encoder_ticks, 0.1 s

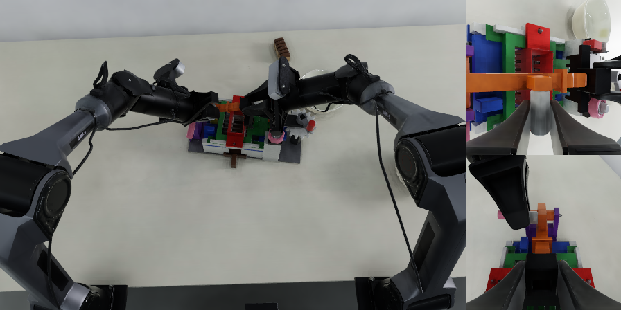R joints 13 117 -74 76 59 -118, 394 -32 156, 13 86 -49, 99 -15 0, 26. L joints -16 108 -70 -58 44 24, 381 55 143, 20 -66 -73, -11 -75 65, 15. Camera -17 -1 830, 40 1 -92, -2 -100 -2
2201,3384,1200,2913,2718,706,26,1870,3273,1247,1391,2548,2321,15

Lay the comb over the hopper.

2214,3391,1192,2922,2707,704,0,1870,3273,1247,1391,2548,2321,0
